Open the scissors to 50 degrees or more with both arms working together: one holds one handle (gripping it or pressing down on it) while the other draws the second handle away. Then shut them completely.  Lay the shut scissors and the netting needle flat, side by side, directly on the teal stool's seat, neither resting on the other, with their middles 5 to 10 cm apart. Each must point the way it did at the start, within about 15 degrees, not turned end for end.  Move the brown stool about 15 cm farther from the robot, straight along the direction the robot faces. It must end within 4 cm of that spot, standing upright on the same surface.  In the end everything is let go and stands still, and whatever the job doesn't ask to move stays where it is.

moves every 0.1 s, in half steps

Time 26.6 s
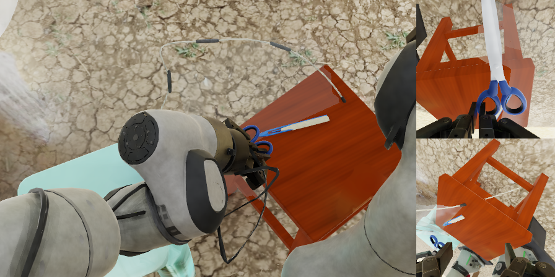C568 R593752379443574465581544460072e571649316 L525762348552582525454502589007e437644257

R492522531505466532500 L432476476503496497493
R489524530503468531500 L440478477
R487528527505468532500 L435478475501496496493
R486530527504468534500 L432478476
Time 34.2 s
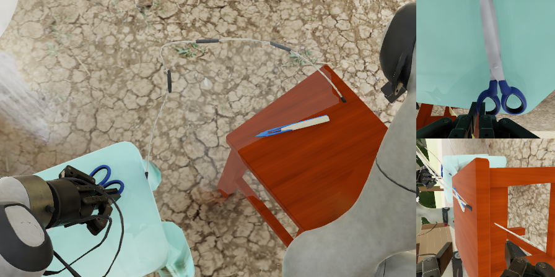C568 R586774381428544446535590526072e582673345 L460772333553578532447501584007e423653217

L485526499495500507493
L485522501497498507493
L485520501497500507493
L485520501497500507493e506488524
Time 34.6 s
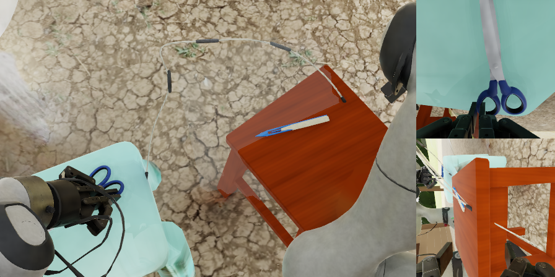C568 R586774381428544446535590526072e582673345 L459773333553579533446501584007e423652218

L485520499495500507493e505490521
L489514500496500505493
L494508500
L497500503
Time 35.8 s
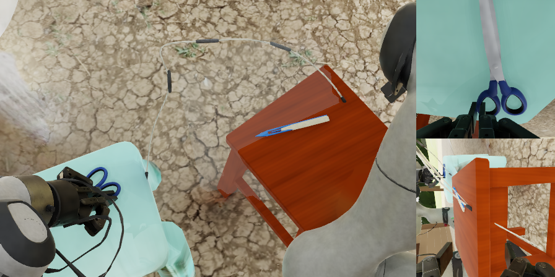C568 R586774381428544446535590526072e582673345 L458775333550581531447501585007e423651221

L503498499500498500514
L501498498500500500510
L501498498500500500510e500502496
Le500502496
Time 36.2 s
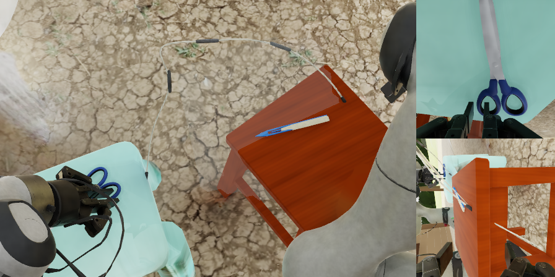C568 R586774381428544446535590526072e582673345 L458775333550581531446501584017e424651221

hold
hold
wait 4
L503484499
L503470499
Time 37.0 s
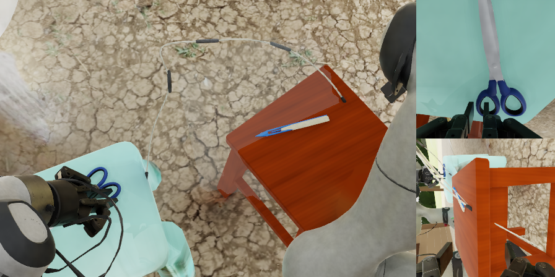C568 R586774381428544446535590526072e582673345 L457775333550581531446501584017e424651221

L518442505
L532416512
L558414522502502501521
L577422529502506507521
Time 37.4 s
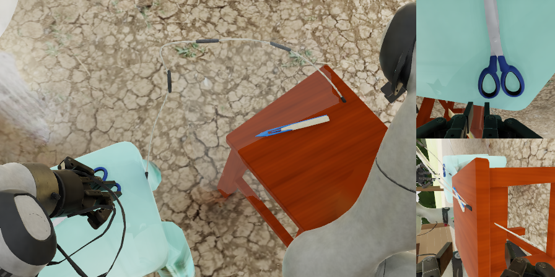C568 R586774381428544446535590526072e582673345 L461767335548583529447501585025e428651216

L588438533499508513520
L570458524500508511507
L572470530498508512500e479492539
L573482534494508515500e480484563
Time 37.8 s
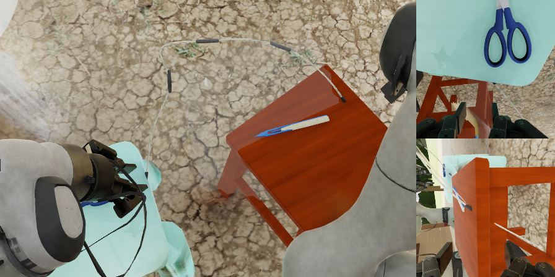C568 R586774381428544446535590526072e582673345 L472761337542587526450498587038e430650217

L584486543494508517500
L567490543497506514500
L565500548495508518500
L566504553495508519500e524468605
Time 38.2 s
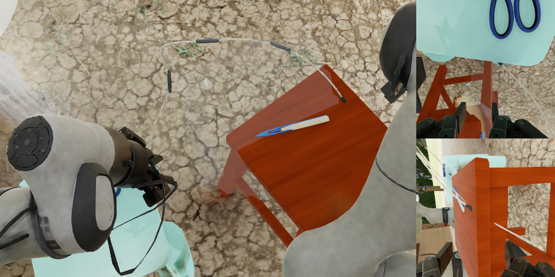C568 R586774381428544446535590526072e582673345 L483759341537591522454497589038e429648225

L577504557494508521500e531468617
L566502551494506515500
L572502553494506515500
L569504554494508517500
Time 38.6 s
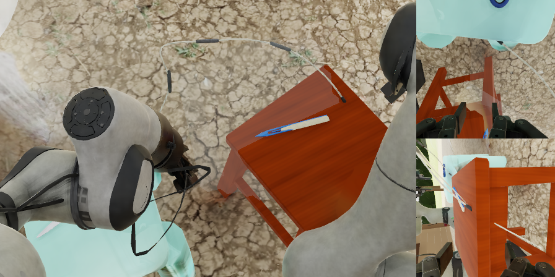C568 R586774381428544446535590526072e582673345 L493759345529594518458496591038e433644237

L577502557492508521500e556484605
L563500548494506517500e539490590
L571500550492506516500
L572500553492508516500
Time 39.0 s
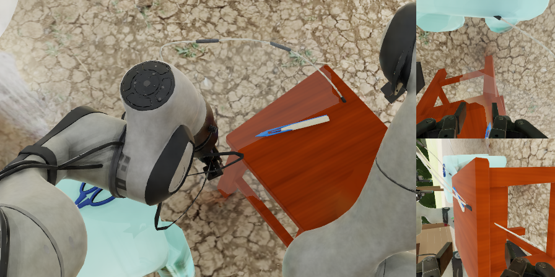C568 R586774381428544446535590526072e582673345 L504760350521597513463496593038e440643249

L577500557491508518500
L560498551494506515500
L566502553494506517500e580506571
L572502553491506518500e593512570
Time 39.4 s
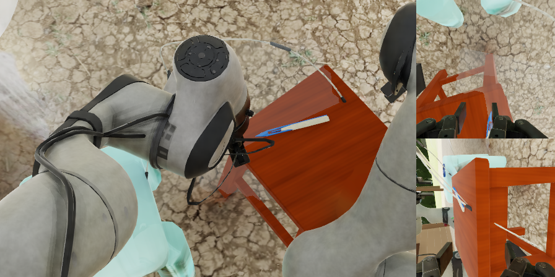C568 R586774381428544446535590526072e582673345 L514761354514599508468497595038e451643257

L583500557490508520500
L566496553494506515500
L570504557492504514500
L576510553491504512500
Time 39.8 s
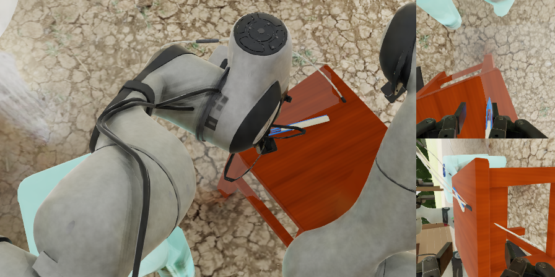C568 R586774381428544446535590526072e582673345 L524762359504600504472498596038e463645265

L583508553489506511500
L574504547493506508500e609540533
L566510546496504505500e598538524
L555512542
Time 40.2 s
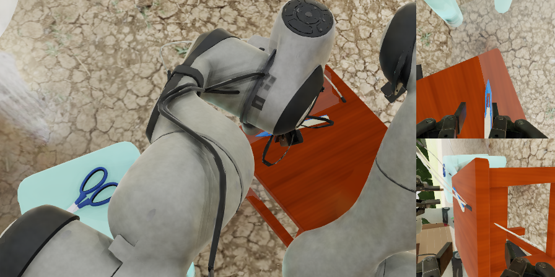C568 R586774381428544446535590526072e582673345 L533766362498600500473500596038e477650270

L544510540
L533506536
L526500533500502494500
L523494530500502494500
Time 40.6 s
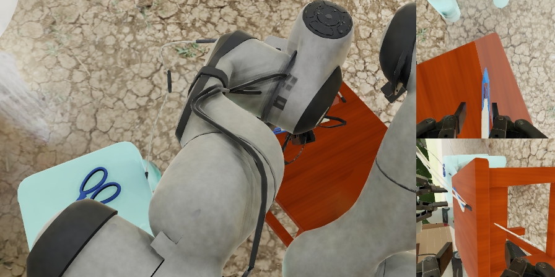C568 R586774381428544446535590526072e582673345 L538770365496600500473499596038e484653272

L522490528500504494500
L522490528500504494500
L522490526500504494500
L524492526498502493500
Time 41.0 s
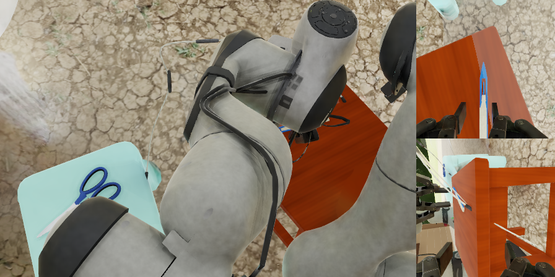C568 R586774381428544446535590526072e582673345 L540771366496600500474499596038e486655273

L520490525498502493500
L515486523498502493500e517510500
L511484521500504494500
L507480520500504494500
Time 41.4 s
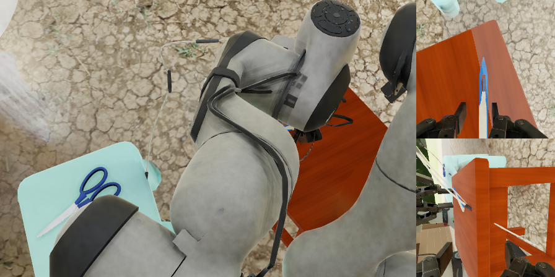C568 R586774381428544446535590526072e582673345 L541773366496600499473500596038e488656274

L507478520500504494500
L507476520501502492500
L504480517
L502488511
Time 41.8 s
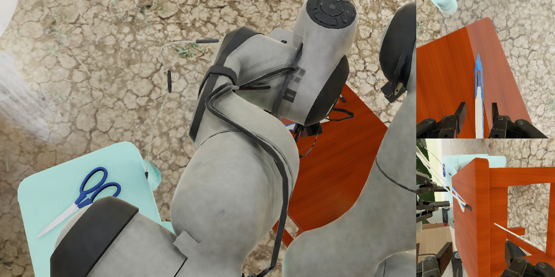C568 R586774381428544446535590526072e582673345 L542770369499600500474500597038e488656273

L501496503
hold
hold
hold
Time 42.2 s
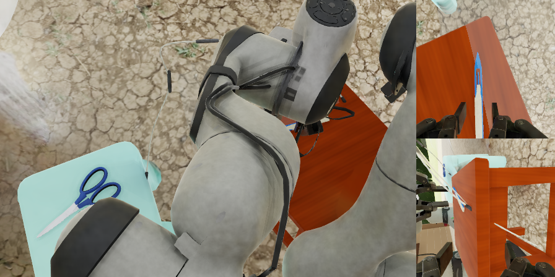C568 R586774381428544446535590526072e582673345 L542770369500600500475500597038e489656273

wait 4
L497504497
L496510494
L496516494
L496522494
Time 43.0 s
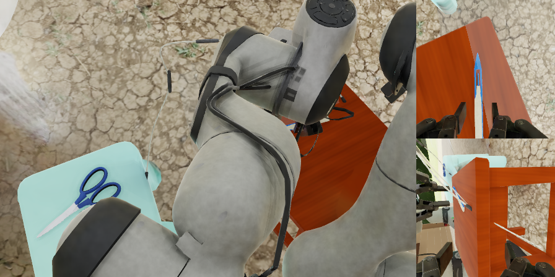C568 R586774381429544446535590526072e582673345 L542771369499600499474501597038e489656273

L495522496
L497524497
L496524499
L498524499
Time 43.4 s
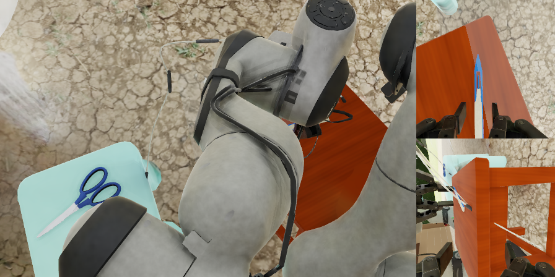C568 R586774381429544446535590526072e582673345 L542773368499600499474501597038e490657274

L498522499
L499522497
L499520497
L499520497
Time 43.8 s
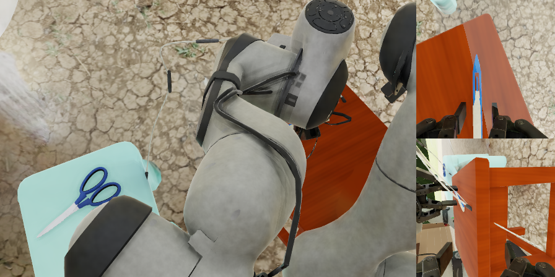C568 R586774381429544446535590526072e582673345 L542775369498600499474501597038e491658274

L500520496
L500520496
L500522496
L500500500500500500500
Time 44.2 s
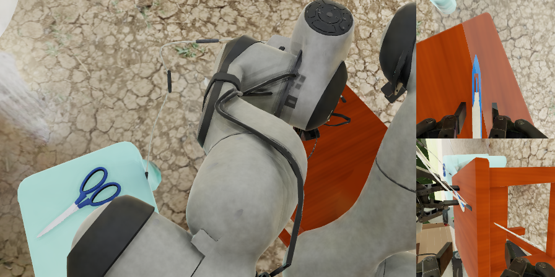C568 R586774381429544446535590526072e582673345 L542776369498600499474501597038e492659274

hold
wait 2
L500500500500500500462
L500500500500500500462
L500500500500500500464
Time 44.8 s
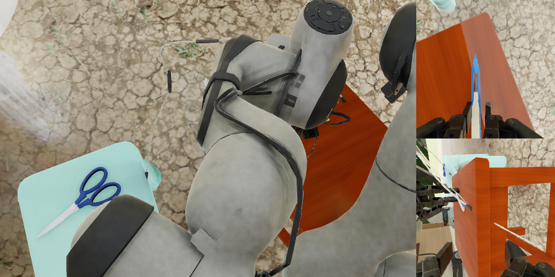C568 R586774381429544446535590526072e582673345 L542776369499600499474501597021e492659274

L500502496500500500479
L500502494499500502489
L500502494499500502489
L500502494499500502489
L500502494
L500502494
L500502494
L500502494
L500490494
L500478494
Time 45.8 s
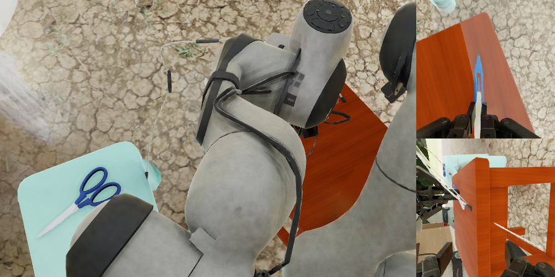C568 R586774381429544446535590526072e582673345 L542776369499600499474501597011e491658275

L492452488
L480428486
L455420472
L433420457
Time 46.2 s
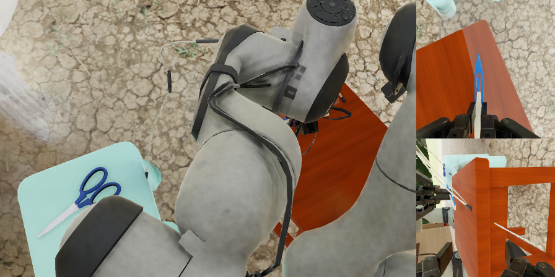C568 R586774381429544446535590526072e582673345 L541771369498600499476501597011e489657274

L417428443
L428450441
L425466428
L422478425
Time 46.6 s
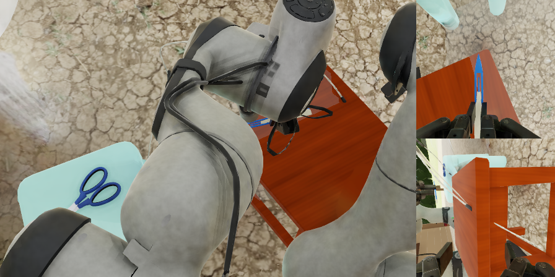C568 R586774381429544446535590526072e582673345 L530762365497600499475500597011e477650269

L414484422500498496490
L431488433500498494490
L432490431501498492490
L428492430501498492490
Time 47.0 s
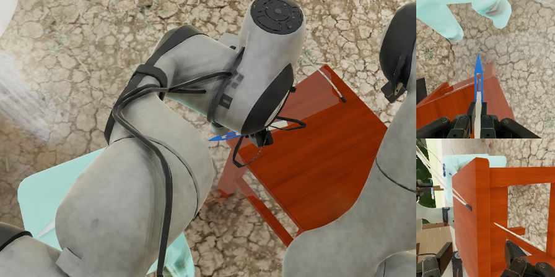C568 R586774381429544446535590526072e582673345 L518760358496600498475500597011e465645265

L423496426502498494490
L439498434501498492490
L438498433501498492490e355496475
L433500434501498492490e350502473
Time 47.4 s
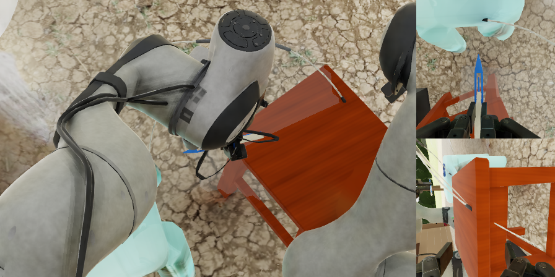C568 R586774381429544446535590526072e582673345 L509759353495600499475500597011e453643262

L428504425501500492490
L449506427500500489490
L448506422498500489490
L442504422499500491490
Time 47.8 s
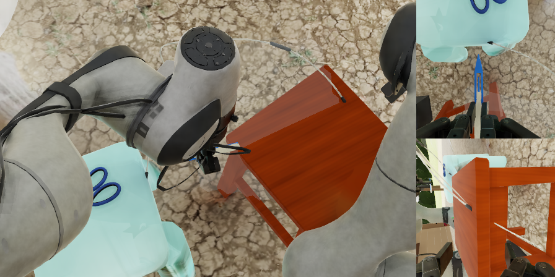C568 R586774381429544446535590526072e582673345 L497759347496600500474499597011e435644258

L429504422498500493490
L445504430500500494490
L446502428501500492490
L443504425500500494490
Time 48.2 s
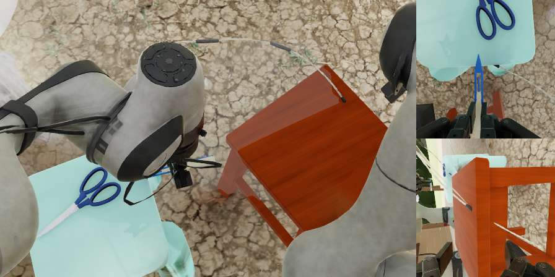C568 R586774381429544446535590526072e582673345 L486759341497600499474500597011e423647251

L434506421e408540411
L449506431e425536422
L447506431502502494490
L443510429504506495490
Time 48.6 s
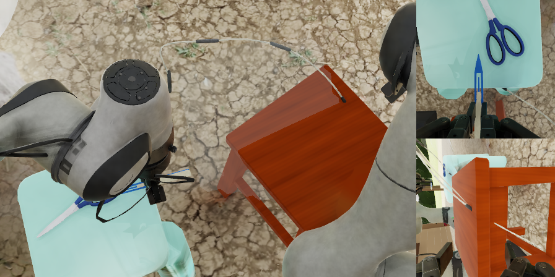C568 R586774381429544446535590526072e582673345 L475759334498600498471501596011e415651242

L434512426504506495490
L452510435502508494490
L453514433503508493490
L450520434504508495490
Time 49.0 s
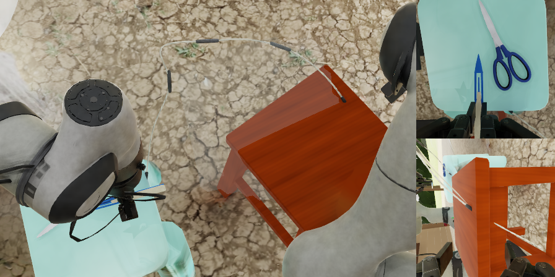C568 R586774381429544446535590526072e582673345 L466760328498600498471501596011e408655232

L445524432504508495490
L457524439504508495490
L468530445504508495490
L479534454504508495490
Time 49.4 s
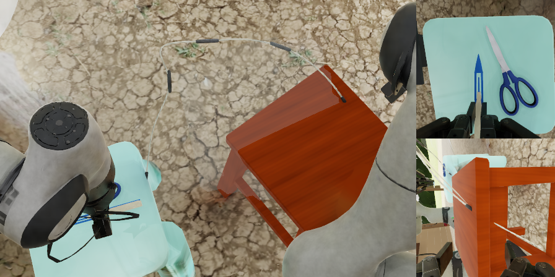C568 R586774381429544446535590526072e582673345 L455763321498600499471501596011e404662220

L486538458504508495490
L493538463502508494490e470544461
L499534470504508495490e472542468
L504528474504508495490
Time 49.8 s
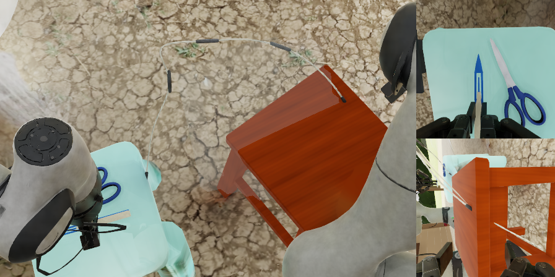C568 R586774381429544446535590526072e582673345 L450767318498600498471501596011e403665216

L507524475504510495490
L509522476503510497490
L507524475503508497490
L507524475503508497490
